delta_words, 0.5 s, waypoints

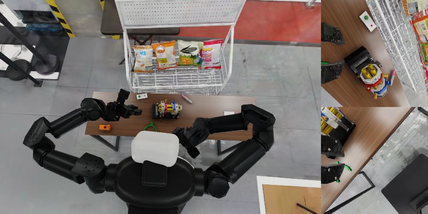R 56 1160 248, -23 94 25, -74 0 -67, 14. L -142 1147 409, 49 81 33, 77 -22 -60, 34. Camera 1327, -1 94 35, 100 1 0

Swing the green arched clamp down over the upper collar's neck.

R right 28 up 22 near 24 tipaway 0 open 1 L right 14 down 2 near 4 tipaway 4 cw 16 tipleft 2 open 1
